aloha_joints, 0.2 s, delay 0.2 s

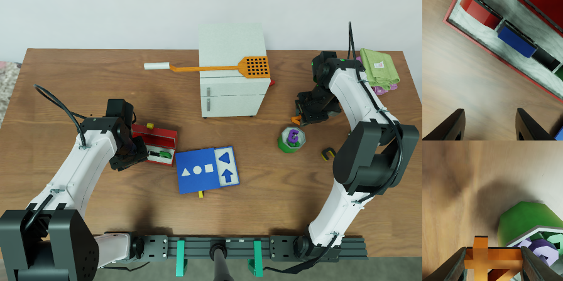R joints -4 124 102 -71 -1 76, 402 -282 90, -6 1 -100, -98 -16 5, 38. L joints -1 88 57 -58 -2 -24, 254 260 97, 1 4 -100, 41 -91 -3, 39. Camera 67 33 794, 34 -1 -94, 0 -100 1
[-0.010, 1.536, 0.998, -1.021, -0.039, -0.418, 0.43, -0.067, 2.158, 1.772, -1.240, -0.009, 1.324, 0.41]

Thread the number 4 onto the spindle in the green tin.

[0.442, 1.714, 1.148, -1.015, -0.005, -0.006, 0.44, -0.030, 1.900, 1.461, -1.132, -0.009, 1.105, 0.30]
